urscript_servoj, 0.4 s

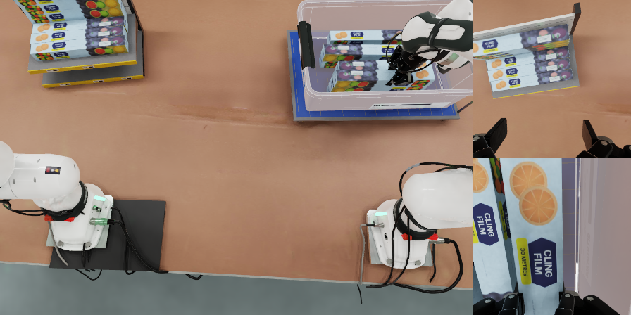R joints -4 -3 5 -143 19 138 73, 459 -487 160, -2 20 -98, -100 -6 0, 37. L joints 2 -5 -8 -90 2 88 -4, 532 495 518, 5 3 -100, 0 -100 -3, 89. Camera -196 -1 1142, 33 1 -94, 5 -100 0
servoj([-0.0772, -0.0557, 0.0787, -2.4935, 0.3279, 2.4105, 1.2677]) # right
rq_move(149) # right
servoj([0.0369, -0.0835, -0.1335, -1.5675, 0.0337, 1.5324, -0.0706]) # left
rq_move(0) # left

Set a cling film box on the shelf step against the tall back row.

servoj([-0.0829, -0.1296, 0.0753, -2.4683, 0.3030, 2.3133, 1.2984]) # right
rq_move(254) # right
servoj([0.0239, -0.0900, -0.1674, -1.6087, 0.0086, 1.5466, -0.2558]) # left
rq_move(25) # left
